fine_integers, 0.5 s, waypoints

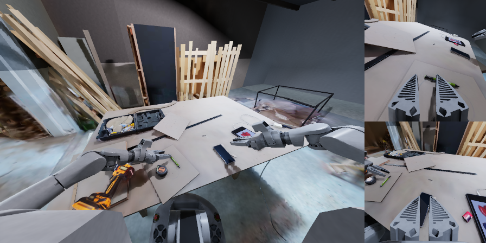R 363 -302 142, 57 51 -64, 67 -74 0, 29. L 352 144 41, 53 -62 -58, -64 -74 20, 59. Base. Camera -114 28 612, 84 0 -55, 0 -100 -1
36310,-30153,14200,-24298,-9324,-11326,2911,35171,14383,4103,23190,-7292,10601,5916,0,0,0

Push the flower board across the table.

36285,-30125,14180,-24292,-9322,-11310,2966,36933,18505,5124,22987,-7588,10360,5884,0,0,-7
